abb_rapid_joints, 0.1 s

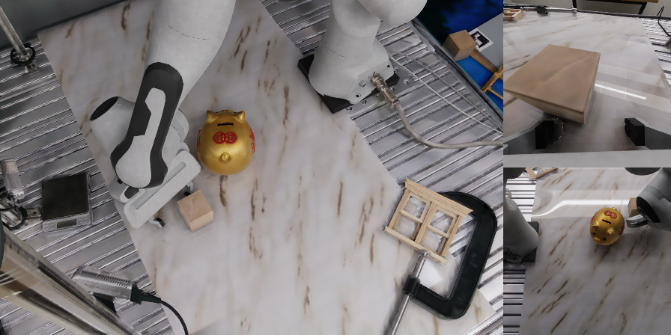R joints 5 41 2 -117 53 137 -105, 517 127 16, -17 55 -82, 94 33 3, 78. Camera 576 518 985, -24 -37 -90, -87 48 4
MoveAbsJ [5.2,41.4,1.6,-116.6,53.2,136.8,-104.7], vmax, fine, tool0;
g_MoveTo 78.0;

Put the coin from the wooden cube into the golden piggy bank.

MoveAbsJ [5.2,42.0,1.4,-115.9,53.0,136.7,-104.5], vmax, fine, tool0;
